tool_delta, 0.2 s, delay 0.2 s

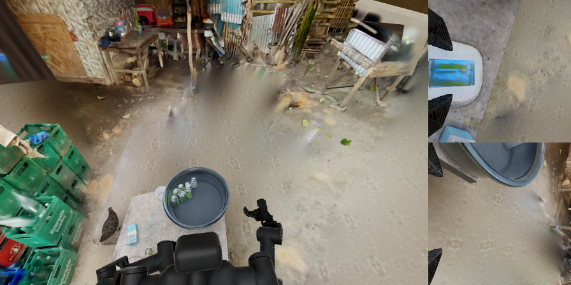R 243 1243 566, -27 59 76, 94 0 33, 95. L -64 1314 258, 53 82 22, 38 0 -92, 64. Camera 1442, -1 73 68, 100 1 0

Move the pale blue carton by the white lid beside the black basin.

L501501502500500500436
